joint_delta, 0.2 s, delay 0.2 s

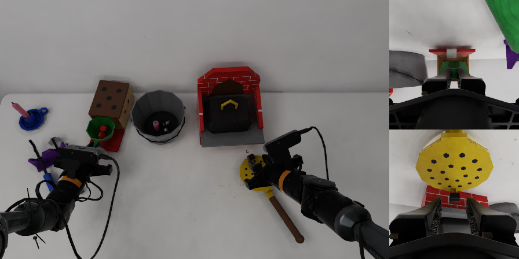R joints 16 100 -45 -74 -7 66, 388 -163 82, 58 28 -77, -43 90 0, 34. L joints 2 118 -36 13 -49 -5, 439 268 60, 88 -14 -46, 16 99 0, 11. Camera 143 -3 776, 44 0 -90, 0 -100 0

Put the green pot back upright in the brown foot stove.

R500500500500500500501 L482564373489574486489
